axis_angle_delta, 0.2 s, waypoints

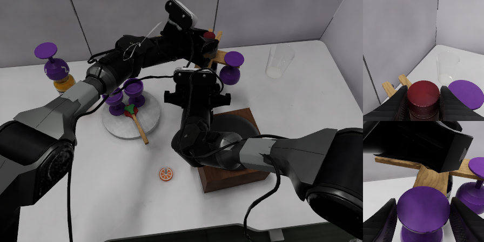R 430 -83 181, 94 -16 -30, -16 -99 1, 49. L 515 -116 226, 47 -81 -34, -87 -50 -1, 30. Camera 17 1 694, 51 -5 -86, -10 -99 0

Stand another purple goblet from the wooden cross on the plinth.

right position: -1.3 0.4 -0.1; rotation: 0.63 0.77 -0.09 0.8; gripper: 3.9
left gripper: 2.2
